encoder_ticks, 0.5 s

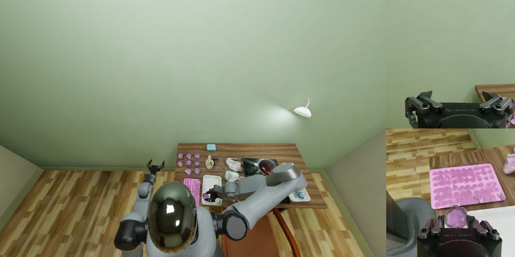R joints -134 -30 42 129 56 -6 2, 247 -143 73, 16 54 -82, 96 -29 -1, 42. L joints 85 -77 -34 -115 -12 26 5, 543 228 168, 95 -14 -29, -15 -99 -1, 102. Camera -98 -64 1289, 65 -2 -76, -6 -100 -3
518,1703,2521,3511,2686,1984,2071,42,3012,1175,1662,739,1913,2345,2102,102

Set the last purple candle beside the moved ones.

379,1485,2825,3440,2984,1901,2194,25,3012,1175,1662,739,1913,2345,2102,102
